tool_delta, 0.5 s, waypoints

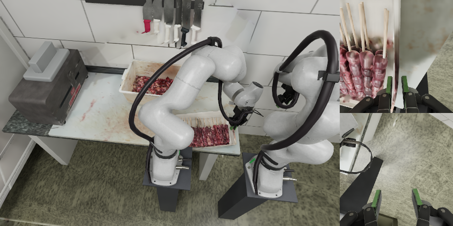R 645 903 712, 0 100 -1, 92 0 39, 56. L 424 1141 699, -20 95 -24, 96 24 16, 19. Camera 1189, 0 81 58, 100 -1 0

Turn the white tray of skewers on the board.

R500500500500500500501 L501497501499504503499
